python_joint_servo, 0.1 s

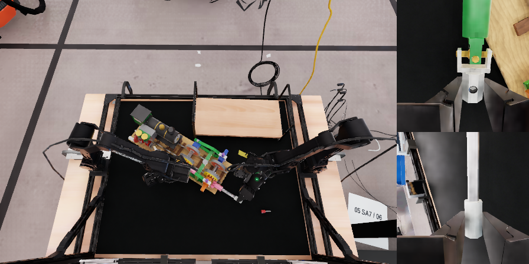R joints 11 88 25 20 -27 60, -143 -146 60, -57 55 -61, 53 -33 -78, 15. L joints -12 107 66 -52 -10 -132, -34 149 41, 19 1 -98, 49 -87 8, 18. Camera -297 6 1043, 41 1 -91, 1 -100 -1
right.servo_j([0.194, 1.540, 0.429, 0.348, -0.471, 1.040])
right.gripper.move(0.015)
left.servo_j([-0.206, 1.874, 1.155, -0.911, -0.182, -2.301])
left.gripper.move(0.018)

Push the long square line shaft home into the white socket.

right.gripper.move(0.003)
left.servo_j([-0.194, 1.858, 1.137, -0.906, -0.187, -2.292])
left.gripper.move(0.002)
